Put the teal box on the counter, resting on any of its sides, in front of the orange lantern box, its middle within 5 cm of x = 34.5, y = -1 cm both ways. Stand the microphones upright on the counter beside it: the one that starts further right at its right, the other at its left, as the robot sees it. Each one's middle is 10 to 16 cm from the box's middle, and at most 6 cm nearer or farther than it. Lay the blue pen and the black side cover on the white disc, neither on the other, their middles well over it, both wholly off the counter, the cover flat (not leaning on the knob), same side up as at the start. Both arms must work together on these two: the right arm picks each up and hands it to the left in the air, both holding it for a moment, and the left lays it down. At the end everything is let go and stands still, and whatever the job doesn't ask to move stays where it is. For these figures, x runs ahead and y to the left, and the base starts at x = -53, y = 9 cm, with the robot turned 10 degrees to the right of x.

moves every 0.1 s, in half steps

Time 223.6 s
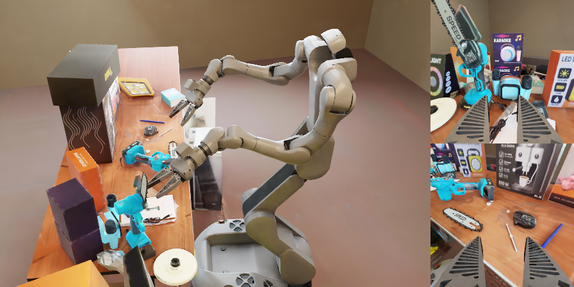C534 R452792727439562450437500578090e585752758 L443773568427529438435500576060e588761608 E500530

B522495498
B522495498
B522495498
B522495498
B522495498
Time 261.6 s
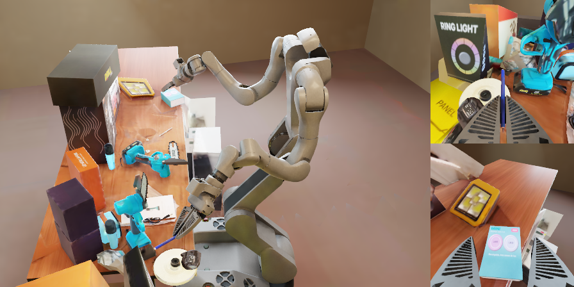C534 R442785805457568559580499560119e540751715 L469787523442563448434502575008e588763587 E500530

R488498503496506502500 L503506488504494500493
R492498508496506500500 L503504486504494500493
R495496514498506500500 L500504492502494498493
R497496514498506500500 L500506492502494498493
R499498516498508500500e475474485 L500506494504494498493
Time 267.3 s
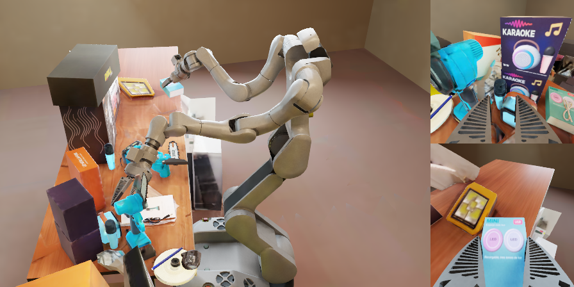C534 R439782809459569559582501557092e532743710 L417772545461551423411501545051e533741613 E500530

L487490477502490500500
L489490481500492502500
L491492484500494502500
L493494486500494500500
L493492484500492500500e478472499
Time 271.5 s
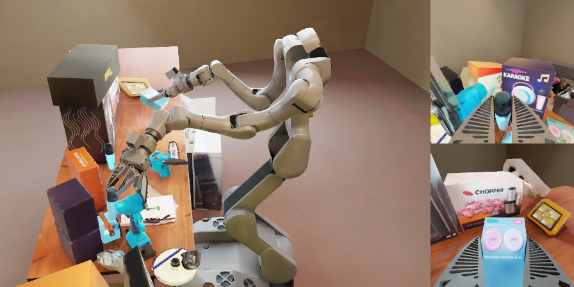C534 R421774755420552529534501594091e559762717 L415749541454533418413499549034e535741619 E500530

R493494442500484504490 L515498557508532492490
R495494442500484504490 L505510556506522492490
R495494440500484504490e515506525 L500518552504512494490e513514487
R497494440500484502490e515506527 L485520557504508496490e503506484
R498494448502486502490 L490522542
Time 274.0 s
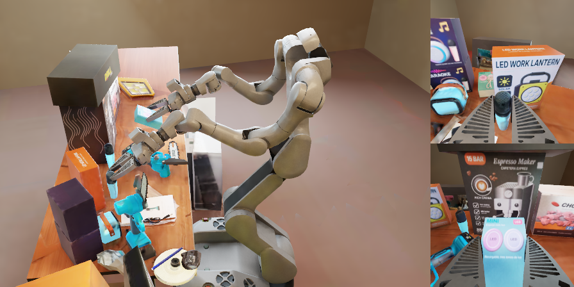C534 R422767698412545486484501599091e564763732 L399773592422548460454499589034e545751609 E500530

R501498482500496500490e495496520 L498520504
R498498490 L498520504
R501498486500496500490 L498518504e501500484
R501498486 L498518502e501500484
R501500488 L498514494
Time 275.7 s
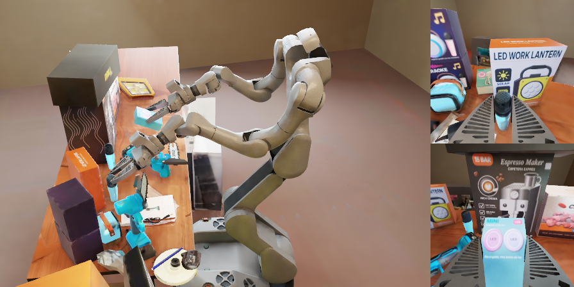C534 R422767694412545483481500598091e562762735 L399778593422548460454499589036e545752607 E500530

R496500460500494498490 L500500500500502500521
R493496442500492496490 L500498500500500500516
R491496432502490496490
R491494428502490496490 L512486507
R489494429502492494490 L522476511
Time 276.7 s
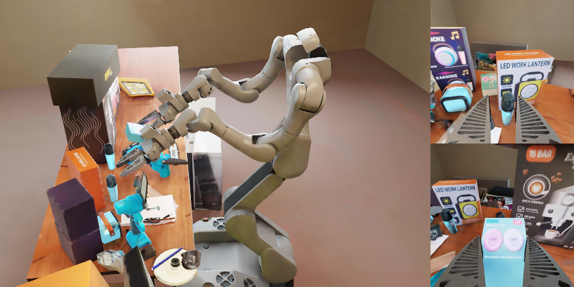C534 R418767661420553472467500594091e545755723 L409767592418544463459498591053e555757604 E500530

R492492426502490494490e457472474 L547502446496512508500
R492492426502490496490e459470478 L545506440494510508500
R483488433502492496490 L545504442494510510500
R481490431500490496490 L543498444496512510500
R484492425500490494490 L545496444496512510500
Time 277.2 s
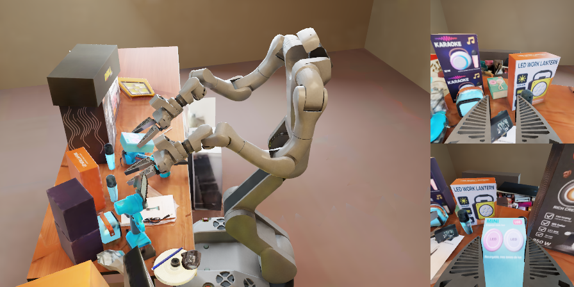C534 R416767643426557466458501591090e536748715 L419767580411536471468499595053e572761590 E500530

R477492431502490494490 L540482450496510510500
R471490431504490494490e449446470 L538472456496508510500
R461492440504492494490 L525454469496504510500
R453490442502492494490 L519444479498502508500
R450508450504494494490 L508462492
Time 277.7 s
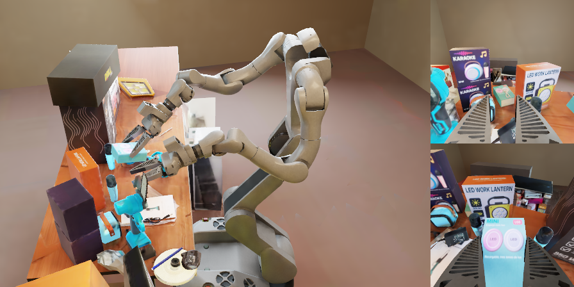C534 R409769626433563462451501587090e525735707 L426758571408528474473499596053e583761582 E500530

R450522460504496494490 L504488498
R459540474504498496490
R467550486504498496490
R474562493
R476562497502500498490
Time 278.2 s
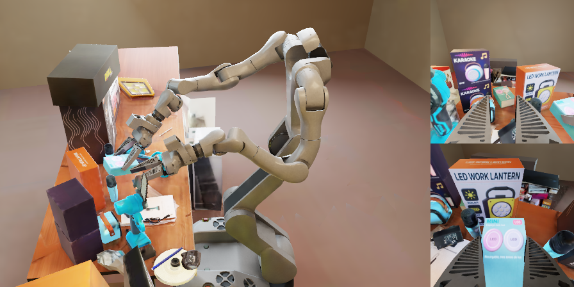C534 R401782621437568462449501586090e521727700 L426757571407528474473499596053e583761581 E500530

R482554497
R486542497
R492534498502500500490
R496530498
R496526498
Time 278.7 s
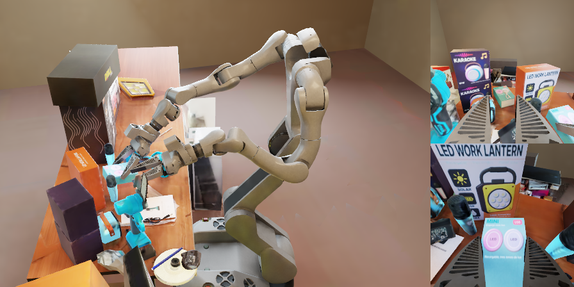C534 R399792621437569463450501586090e522725696 L426757571407528474473499596053e583761581 E500530

R498526498
R500516498
R500506498
R500502500500500500526
R500502500500500500526
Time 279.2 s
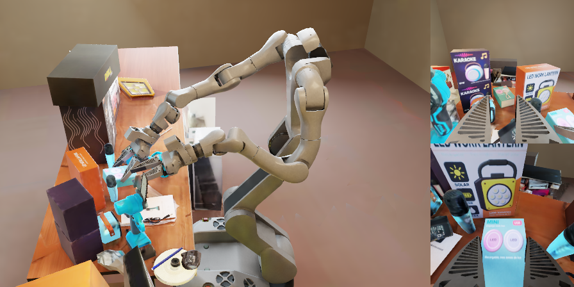C534 R399795621437568463450501586102e523725694 L426757571407528474473499596053e583761581 E500530

R500500500500500500521
hold
hold
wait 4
R504488500
R504472500
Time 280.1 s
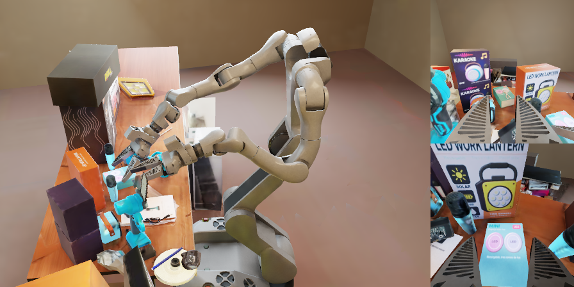C534 R399793621437568463450500586114e522725695 L426757571407528474473499596053e583761581 E500530

R504456504
R508448504
R506466502
R506472502
R508470504
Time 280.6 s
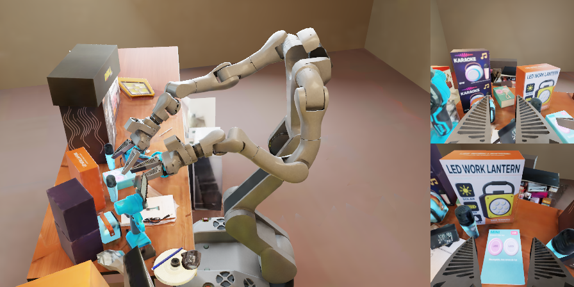C534 R400783621437568463450500586114e521725698 L426757571407528474473499596053e583761581 E500530

R508466504
R506482502
R506486502
R506484502
R506484502
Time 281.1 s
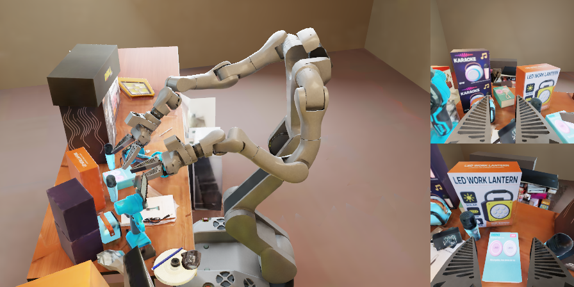C534 R401777622437568463450500586114e520724699 L426757571407528474473499596053e583761581 E500530

R506486502
R506488502
R504490500
R504490500
R504490500
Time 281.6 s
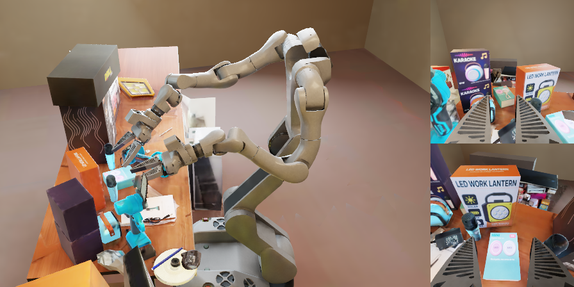C534 R402775623437568463450500586114e520724700 L426757571407528474473499596053e583761581 E500530

R502492500
R502496500
hold
hold
hold
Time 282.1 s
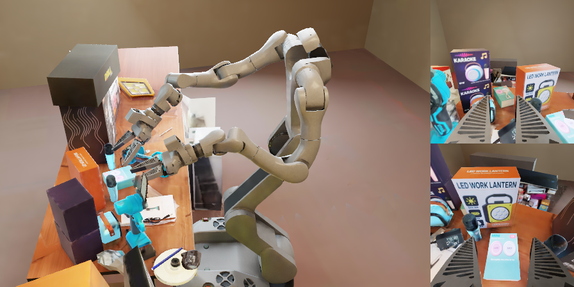C534 R402774622437568463450500586114e520724700 L426757571407528474473499596053e583761581 E500530

hold
hold
hold
hold
hold
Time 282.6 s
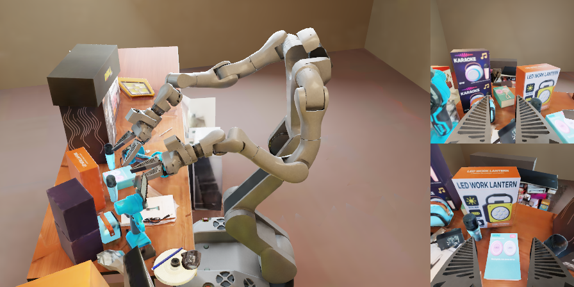C534 R402774622437568463450501586114e520724700 L426757571407528474473499596053e583761581 E500530

hold
hold
hold
hold
hold
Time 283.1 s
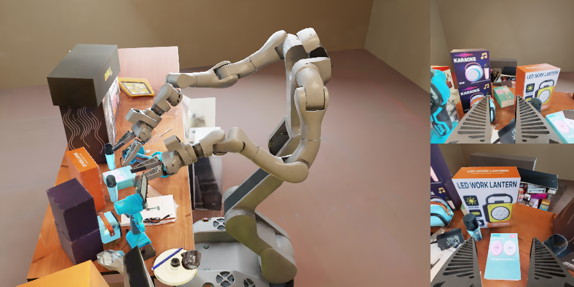C534 R402774622437568463450501586114e520724700 L426757571407528474473499596053e583761581 E500530

hold
hold
hold
hold
hold
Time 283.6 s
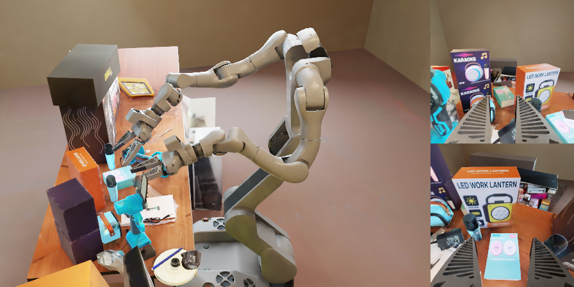C534 R402774622437568463450501586114e520724700 L426757571407528474473499596053e583761581 E500530

done
